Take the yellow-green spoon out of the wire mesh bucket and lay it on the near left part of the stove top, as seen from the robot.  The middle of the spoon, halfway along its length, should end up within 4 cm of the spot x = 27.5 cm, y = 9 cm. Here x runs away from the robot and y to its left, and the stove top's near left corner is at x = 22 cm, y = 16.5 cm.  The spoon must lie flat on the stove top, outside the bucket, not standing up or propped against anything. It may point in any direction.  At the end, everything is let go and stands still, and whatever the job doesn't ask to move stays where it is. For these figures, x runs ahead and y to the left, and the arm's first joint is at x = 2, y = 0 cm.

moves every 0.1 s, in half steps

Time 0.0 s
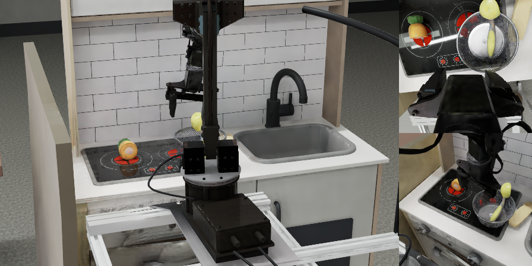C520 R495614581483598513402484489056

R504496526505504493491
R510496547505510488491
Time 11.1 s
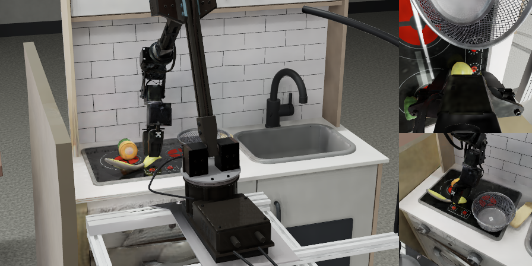C520 R476635583499593463472535589044

hold
hold
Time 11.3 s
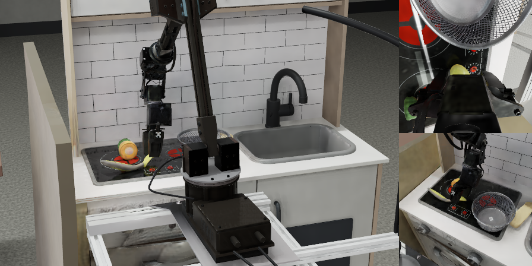C520 R476635583500593463472535589045

hold
hold
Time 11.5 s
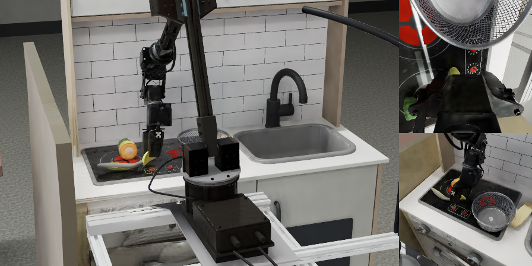C520 R476635583500593463472535589045

R503472506501500499500
R502442511504502499500
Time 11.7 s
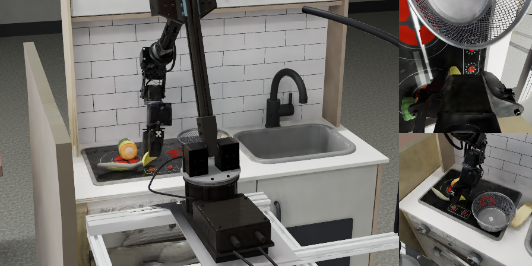C520 R476635583500593462472536589045

R504424513506504497500
R505416514507502499500
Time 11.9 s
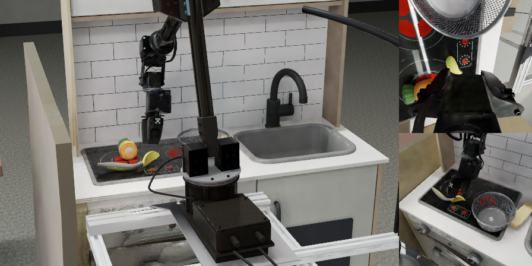C520 R476626582500592461471537588045

R507422510506502500500
R505428509506504500500
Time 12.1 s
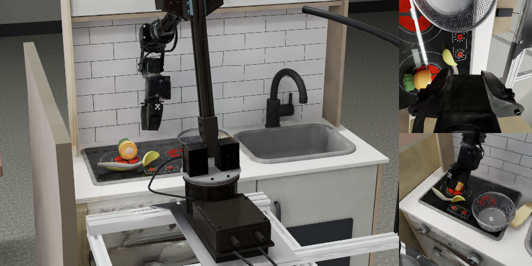C520 R476619582500592462470536588045

R504456507504504499500
R504480510504502499500
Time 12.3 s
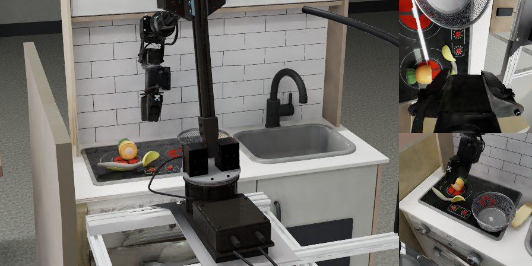C520 R476616583499593463470535589045

R505492506
R505492506
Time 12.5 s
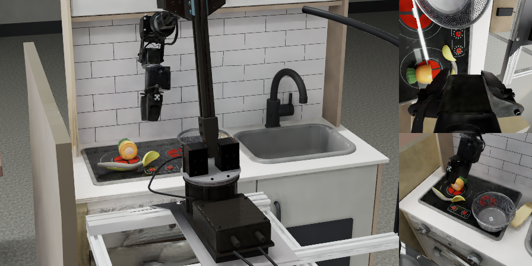C520 R476616583499593463470535589045

R505492506
R505492506
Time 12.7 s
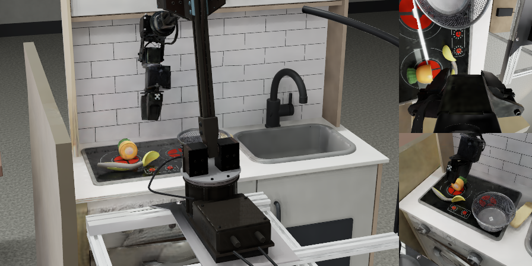C520 R476616583499593463471535589045

R504496504
R504496502
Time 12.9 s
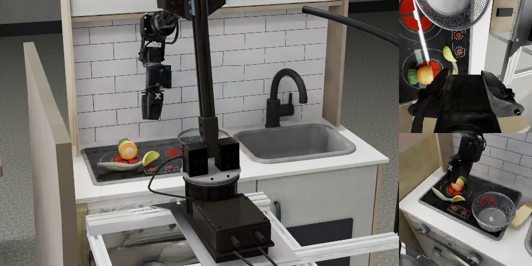C520 R476615583499593463471535589045

hold
hold
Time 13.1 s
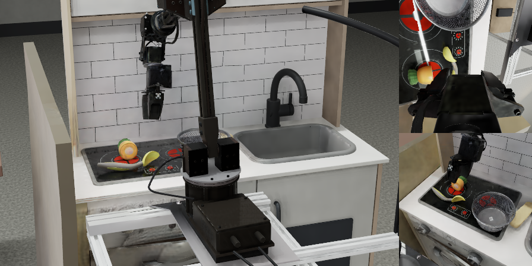C520 R476615583500593463471535589045

hold
hold
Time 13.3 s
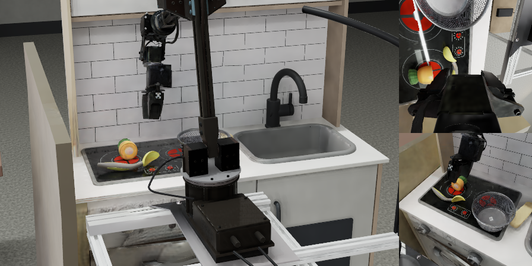C520 R476615584500593463471535589045

hold
hold
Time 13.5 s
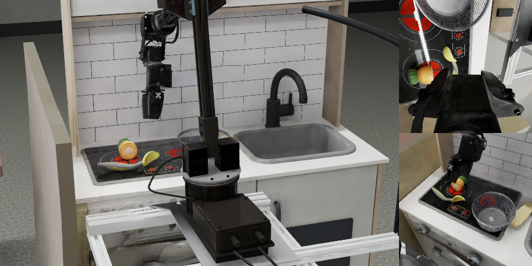C520 R476615584500593463471535589045

hold
hold
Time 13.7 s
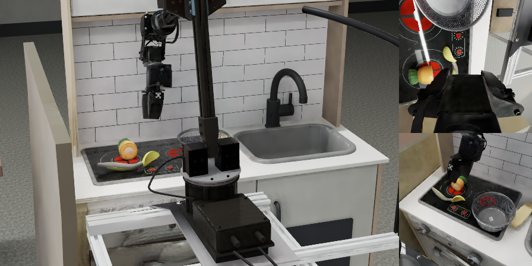C520 R476615584500593463471535589045

hold
hold
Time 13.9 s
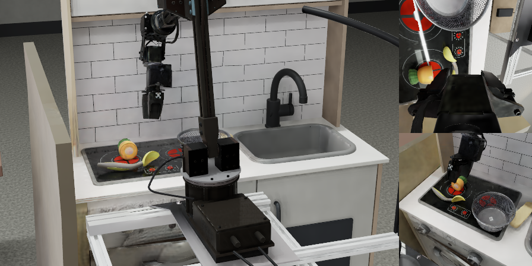C520 R476615584500593463471535589045

hold
hold
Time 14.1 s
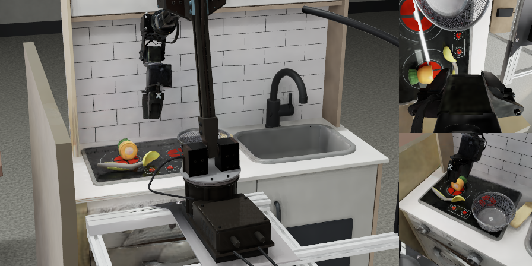C520 R476615584500593463471535589045

done
